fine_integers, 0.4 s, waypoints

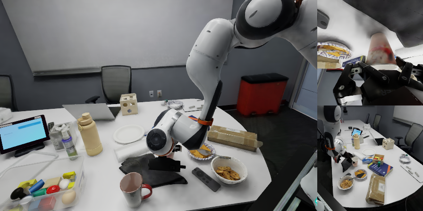R 543 225 76, 50 -48 -72, 69 72 1, 88. Camera 18 590 630, 77 -48 -42, -56 -83 -7
54341,22502,7649,9058,22261,-3508,8810

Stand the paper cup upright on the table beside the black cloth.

52416,24273,10617,9044,22285,-3494,8820
